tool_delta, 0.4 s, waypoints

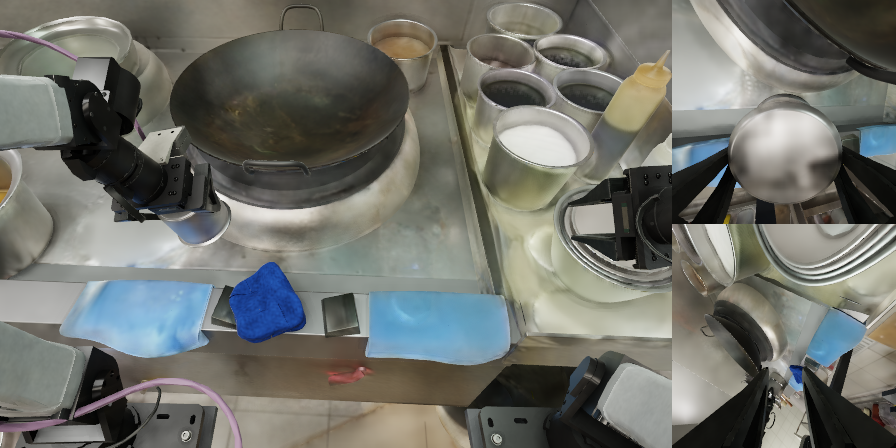R 296 382 306, -36 76 54, 9 61 -79, 34. L -222 458 390, 23 92 31, 97 -23 -4, 84. Camera 667, 0 79 62, 100 0 0

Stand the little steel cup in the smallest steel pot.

R372430501545446459510 L457626434427495475489
